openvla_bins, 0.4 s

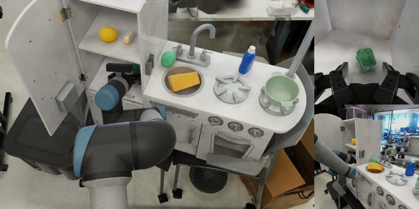R -103 -124 1404, 23 -37 90, 97 8 -21, 64. Camera 1138, 0 -57 -82

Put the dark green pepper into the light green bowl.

132 121 144 128 128 128 193
